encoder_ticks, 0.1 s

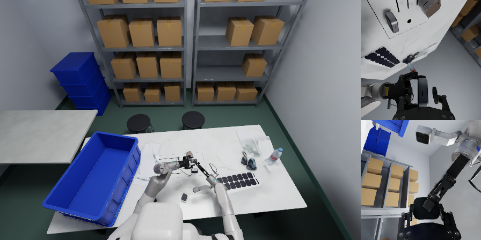R joints 1 25 -6 -87 -91 -30 -43, 483 -166 251, 63 68 37, -53 3 85, 57. L joints -33 -5 26 -97 -140 -30 67, 484 -144 260, 43 -77 -47, 84 15 52, 47. Camera -48 -69 1257, 68 0 -73, -1 -100 -1
2062,2335,1984,1053,1007,1710,1562,57,1675,1996,2343,944,460,1707,2808,47

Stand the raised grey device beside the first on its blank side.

2062,2335,1984,1053,1007,1710,1562,47,1670,1991,2344,958,458,1717,2804,11
